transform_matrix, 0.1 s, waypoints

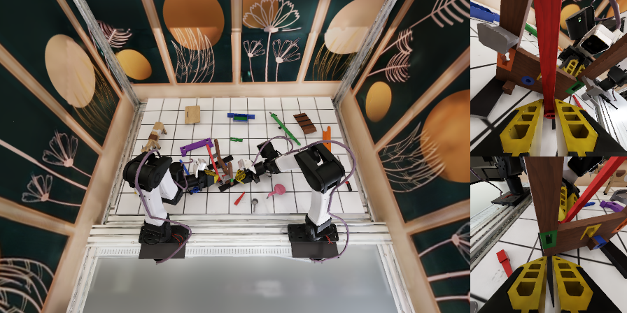R 234 -2 49, -21 89 -41, 97 22 -2, 5. L 245 100 54, 33 -91 -24, -75 -41 51, 12. Camera -182 3 951, 51 1 -86, -1 -100 -1
right matrix: -0.077 0.974 -0.212 0.234 0.407 0.224 0.885 -0.002 0.910 -0.018 -0.414 0.049; gripper: 0.005
left matrix: 0.568 -0.752 0.334 0.245 -0.009 -0.412 -0.911 0.100 0.823 0.515 -0.241 0.054; gripper: 0.012

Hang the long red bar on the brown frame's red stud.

right matrix: -0.097 0.977 -0.191 0.232 0.415 0.214 0.884 0.009 0.905 0.006 -0.426 0.044
left matrix: 0.544 -0.760 0.356 0.256 0.006 -0.421 -0.907 0.096 0.839 0.495 -0.224 0.057; gripper: 0.000
